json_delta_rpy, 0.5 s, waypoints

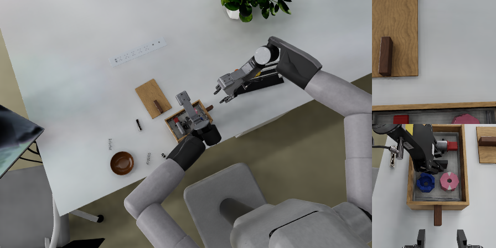R 524 -95 169, -7 60 -80, 99 12 0, 37. L 505 55 70, 44 5 -90, 12 -99 0, 27. Camera 283 172 1120, 20 -9 -98, -41 -91 0

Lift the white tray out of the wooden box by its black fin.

{"right": {"position": {"x": 0.0, "y": -0.1, "z": 0.0}, "rotation": {"roll": -0.1, "pitch": 0.0, "yaw": 0.1}, "grip": 0.54}, "left": {"position": {"x": -0.7, "y": -0.2, "z": -14.1}, "rotation": {"roll": 0.2, "pitch": 0.1, "yaw": -0.3}, "grip": 0.00}}
